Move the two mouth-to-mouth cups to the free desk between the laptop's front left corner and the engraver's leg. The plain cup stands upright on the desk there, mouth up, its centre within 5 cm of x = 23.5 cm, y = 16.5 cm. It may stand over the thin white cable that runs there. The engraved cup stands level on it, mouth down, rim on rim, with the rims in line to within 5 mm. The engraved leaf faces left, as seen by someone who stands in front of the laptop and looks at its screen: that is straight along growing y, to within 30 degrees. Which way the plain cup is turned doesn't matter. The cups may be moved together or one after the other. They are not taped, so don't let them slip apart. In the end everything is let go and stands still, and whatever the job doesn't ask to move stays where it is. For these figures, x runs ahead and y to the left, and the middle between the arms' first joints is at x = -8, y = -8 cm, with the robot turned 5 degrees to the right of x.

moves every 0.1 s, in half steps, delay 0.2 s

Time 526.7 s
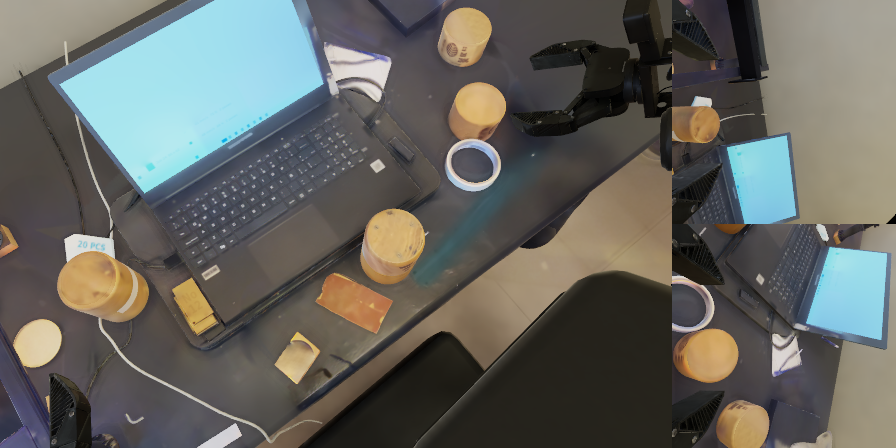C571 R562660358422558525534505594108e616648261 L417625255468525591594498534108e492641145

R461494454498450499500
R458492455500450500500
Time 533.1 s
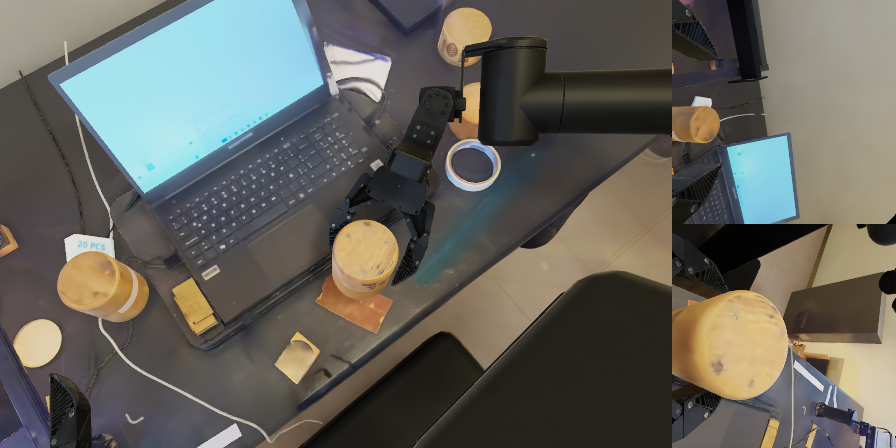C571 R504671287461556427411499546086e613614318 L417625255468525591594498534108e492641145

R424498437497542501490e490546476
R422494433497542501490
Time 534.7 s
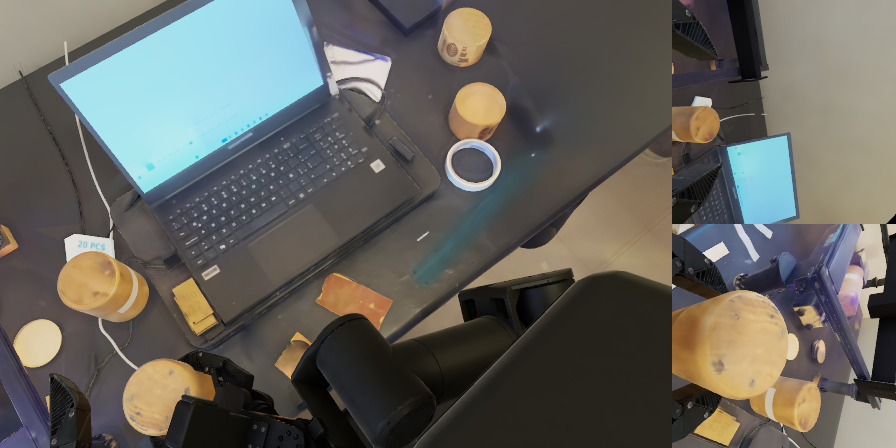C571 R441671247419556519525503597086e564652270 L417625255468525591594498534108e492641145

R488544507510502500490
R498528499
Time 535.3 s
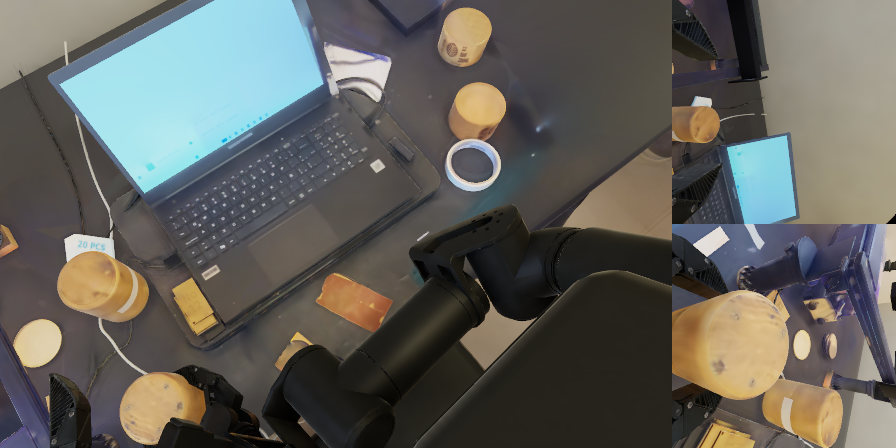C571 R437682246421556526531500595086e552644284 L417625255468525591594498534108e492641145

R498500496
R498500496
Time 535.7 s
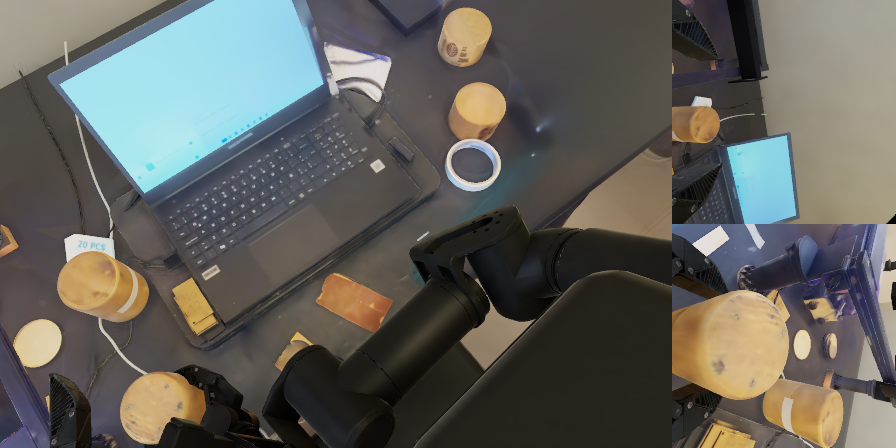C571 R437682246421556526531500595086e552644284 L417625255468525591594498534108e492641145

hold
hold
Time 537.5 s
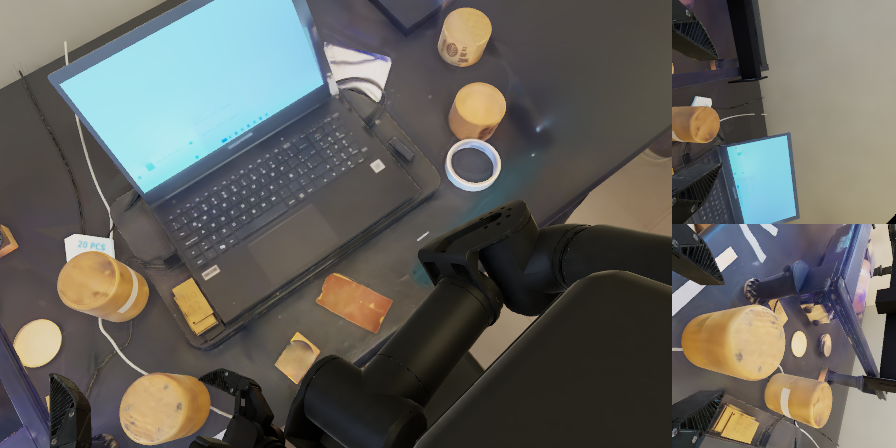C571 R448672242421555526531500595108e556645285 L417625255468525591594498534108e492641145

R508492498
R502502504
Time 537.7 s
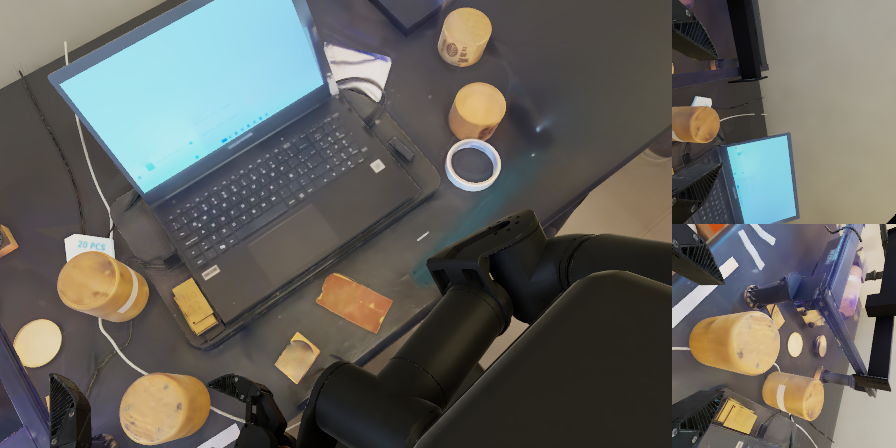C571 R451666241421555525531500595108e558647283 L417625255468525591594498534108e492641145

R502502504
R502502504
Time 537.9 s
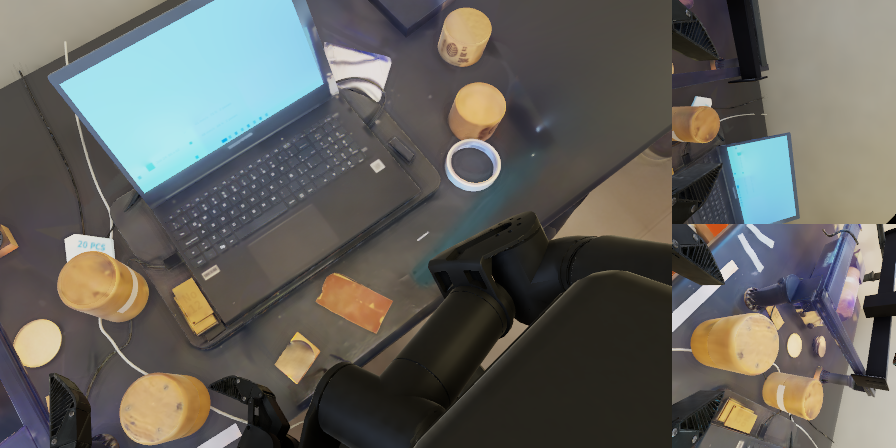C571 R452666240421555525531501595108e559647283 L417625255468525591594498534108e492641145

R502502504
hold
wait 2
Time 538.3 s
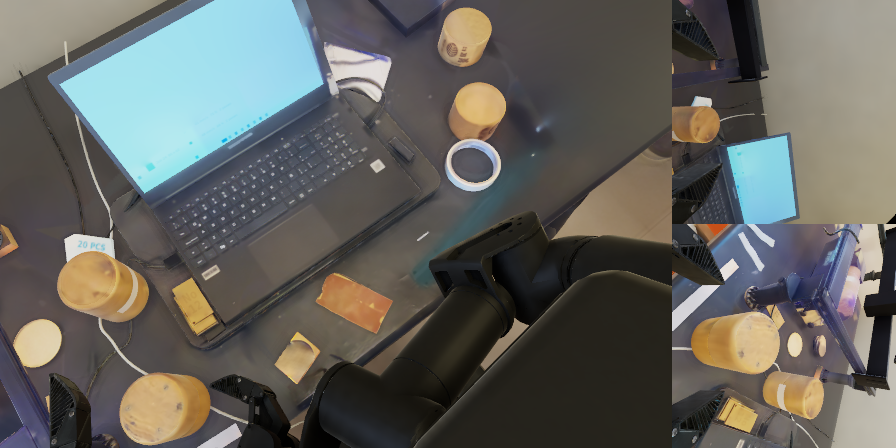C571 R452666241421555525531500595108e559647283 L417625255468525591594498534108e492641145

hold
hold
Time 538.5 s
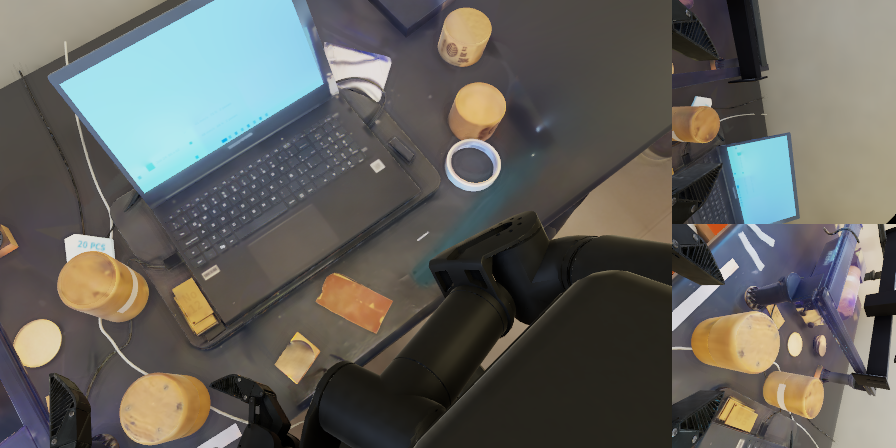C571 R452666241421555525531500595108e559647283 L417625255468525591594498534108e492641145

hold
hold
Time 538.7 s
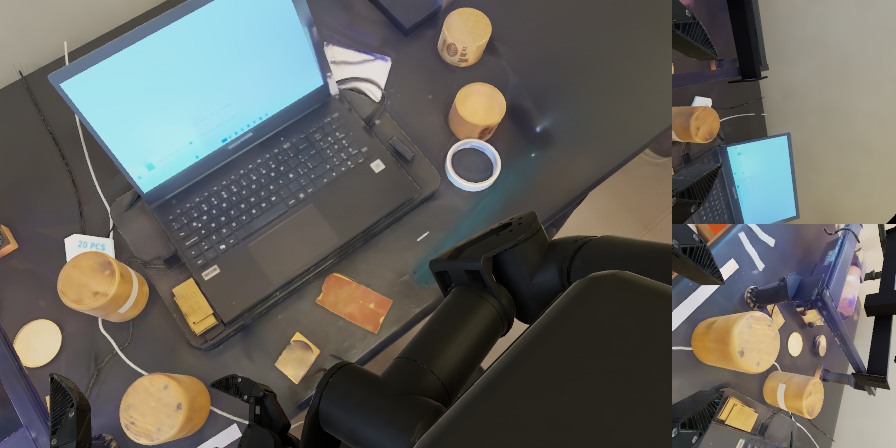C571 R452666241421555525531500595108e559647283 L417625255468525591594498534108e492641145

hold
hold
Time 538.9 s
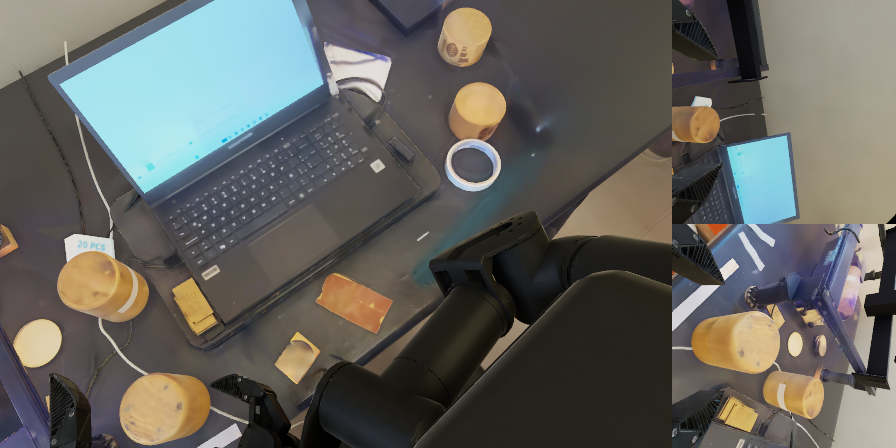C571 R452666241421555525531500595108e559647283 L417625255468525591594498534108e492641145

hold
hold
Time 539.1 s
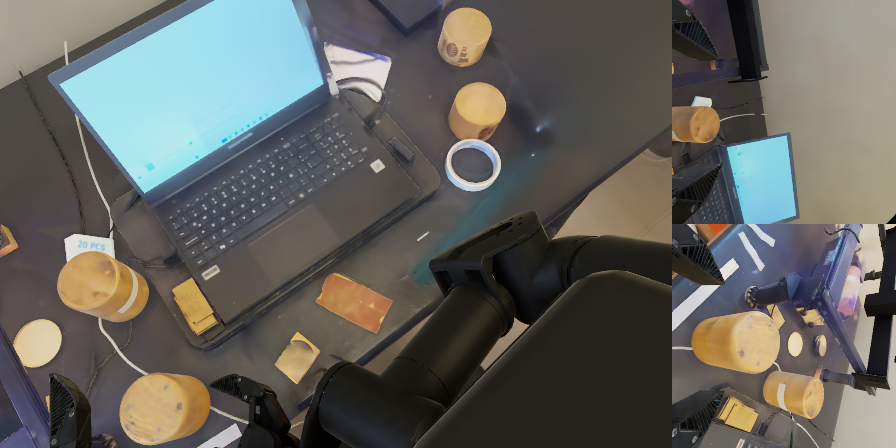C571 R452666241421555525531500595108e559647283 L417625255468525591594498534108e492641145

hold
hold
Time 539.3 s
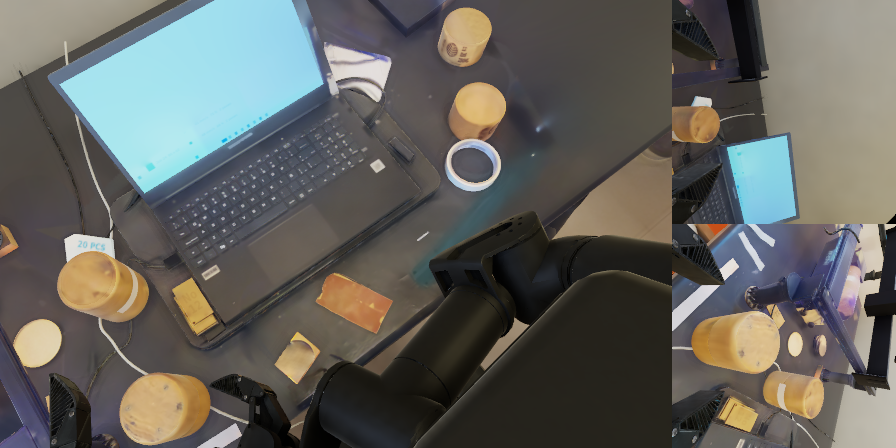C571 R452666241421555525531500595108e559647283 L417625255468525591594498534108e492641145

done
